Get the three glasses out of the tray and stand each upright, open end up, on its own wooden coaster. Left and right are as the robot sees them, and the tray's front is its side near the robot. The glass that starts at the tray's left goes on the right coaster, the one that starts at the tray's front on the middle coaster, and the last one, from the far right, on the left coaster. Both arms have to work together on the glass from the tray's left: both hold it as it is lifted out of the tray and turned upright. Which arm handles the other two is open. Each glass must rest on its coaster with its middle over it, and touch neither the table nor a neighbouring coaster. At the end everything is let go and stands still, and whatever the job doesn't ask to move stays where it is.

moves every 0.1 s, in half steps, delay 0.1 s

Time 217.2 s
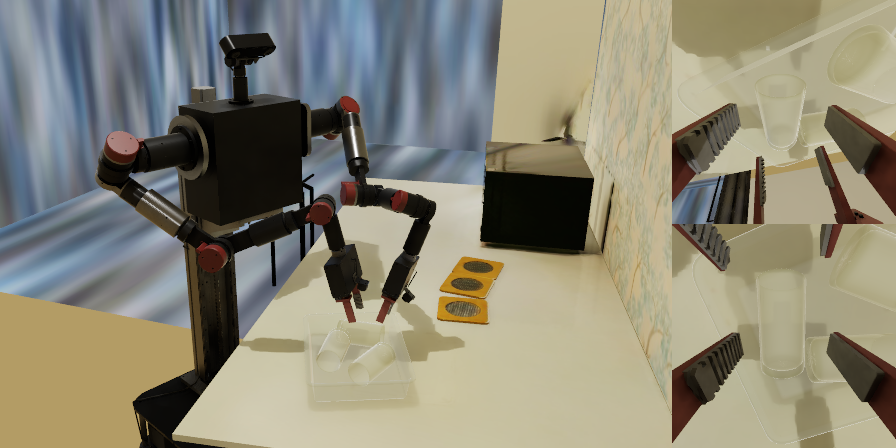C520 R513699627526596493473500404070e428653626 L530700626465593493472482406070e525639694 E500548

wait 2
R503508500 L499508499
R508516500 L499518499
R514534500 L494536500
R517550500 L489550500500498500500
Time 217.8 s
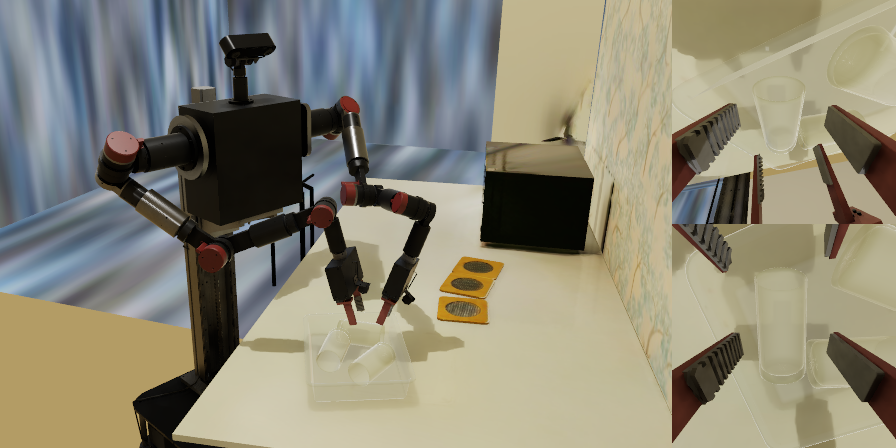C520 R514702627526596493472500404070e428653626 L530702625465593492473481406070e525639694 E500548

R516552499 L484550498
R514546497 L483546497
R511536497 L486536497
R507530499 L490530499
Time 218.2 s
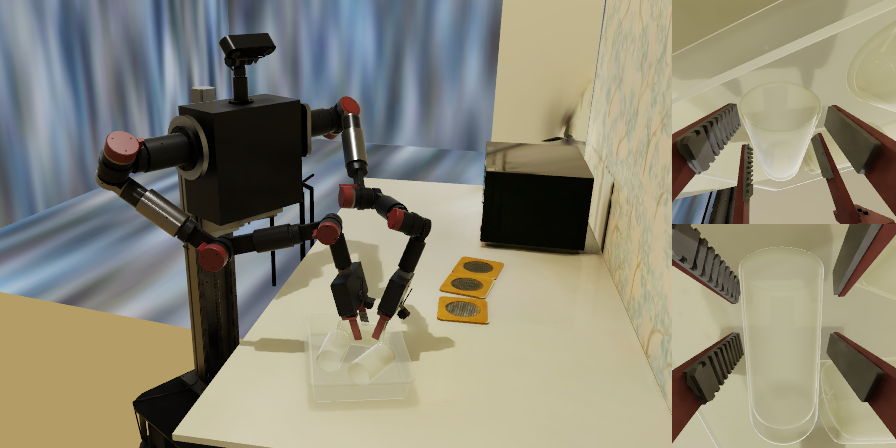C520 R517712627526596493472500404070e429653627 L527712625464593491474481405070e524642695 E500548

R504520499 L493520499
R503512500 L496510499
R503504500 L497504500
hold
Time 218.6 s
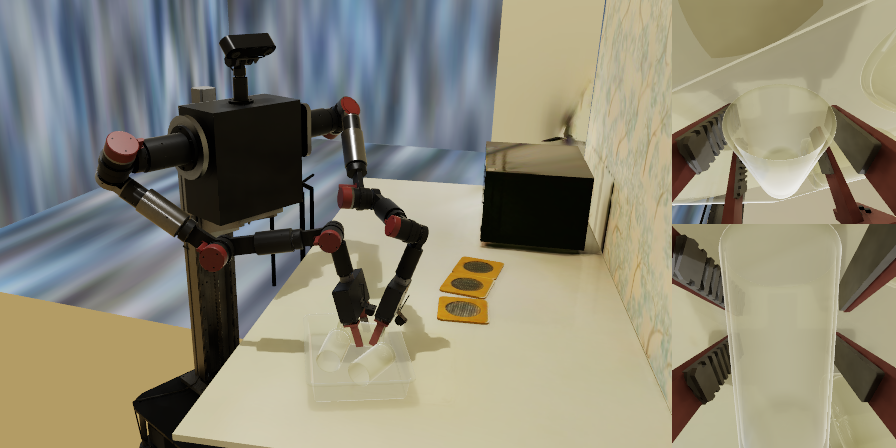C520 R518716627526596493472500404070e429653627 L525716624464593492474481405070e523642695 E500548

hold
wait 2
R500500500500498500494 L500500500500500500494
R500500500500498500494 L500500500500500500494
R500500500500500500488 L500500500500500500488
